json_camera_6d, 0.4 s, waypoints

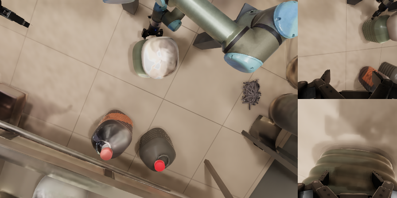R 11 -439 1361, -19 36 91, 97 -6 23, 88. L -563 -341 813, 25 12 96, 84 46 -28, 87. Camera 1531, 5 22 -97
{"right": {"position": [0.011, -0.439, 1.361], "rotation": [-0.141, -0.930, 0.341, 0.972, -0.063, 0.228], "gripper": 0.088}, "left": {"position": [-0.563, -0.341, 0.813], "rotation": [0.474, -0.880, -0.012, 0.843, 0.458, -0.281], "gripper": 0.087}}

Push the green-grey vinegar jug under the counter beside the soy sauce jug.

{"right": {"position": [0.014, -0.440, 1.361], "rotation": [-0.139, -0.923, 0.358, 0.973, -0.059, 0.225], "gripper": 0.088}, "left": {"position": [-0.563, -0.341, 0.813], "rotation": [0.474, -0.881, -0.011, 0.844, 0.458, -0.281], "gripper": 0.087}}
